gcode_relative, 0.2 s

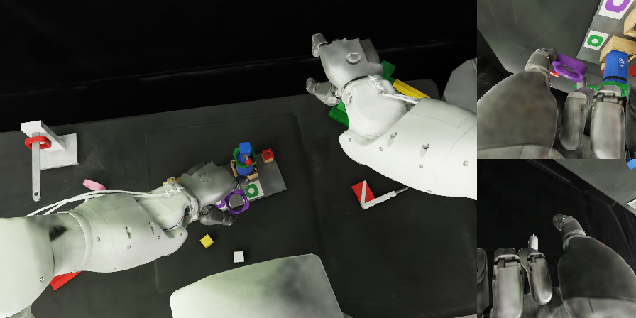R 564 -196 314, 44 6 -90, -84 36 -40, 39, tips -55 -70 201, -51 -118 200, -27 -76 100, -7 -79 93, 14 -82 84. L 385 -5 125, -8 -31 -95, 88 -47 8, 51, tips -51 66 198, -50 129 198, -26 77 98, -6 78 94, 16 80 88. Camera 170 25 1028, 32 -6 -94, -18 -98 0

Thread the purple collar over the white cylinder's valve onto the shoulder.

T1 G91 G1 X0.0 Y0.0 Z0.0 A0.0 B0.0 C0.0 S42.0
T2 G91 G1 X6.3 Y6.9 Z-4.1 A6.9 B-7.1 C-9.2 S5.8
